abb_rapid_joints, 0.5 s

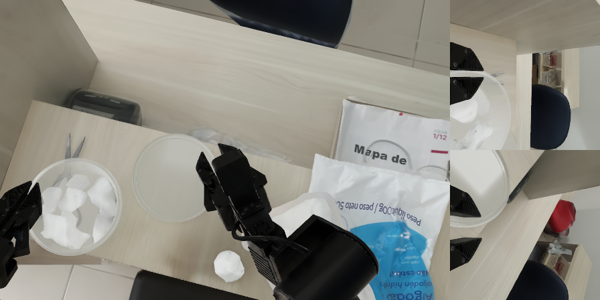R joints -5 -16 40 -130 -28 69 -18, 373 71 21, 57 48 -67, 64 -77 0, 28. L joints 71 1 35 -161 28 34 -11, 230 334 94, 79 -1 -62, -1 -100 0, 8. Camera 199 7 898, 21 5 -98, 24 -97 0
T_ROB_R: MoveAbsJ [-5.4,-16.3,39.9,-130.4,-28.1,69.0,-18.1], vmax, fine, tool0;
T_ROB_R: g_MoveTo 28.1;
T_ROB_L: MoveAbsJ [71.0,1.4,35.4,-161.2,27.7,34.1,-11.3], vmax, fine, tool0;
T_ROB_L: g_MoveTo 7.6;

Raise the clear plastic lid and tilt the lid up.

T_ROB_R: MoveAbsJ [-5.3,-16.2,40.0,-130.4,-28.0,69.0,-18.2], vmax, fine, tool0;
T_ROB_R: g_MoveTo 0.0;
T_ROB_L: g_MoveTo 0.0;
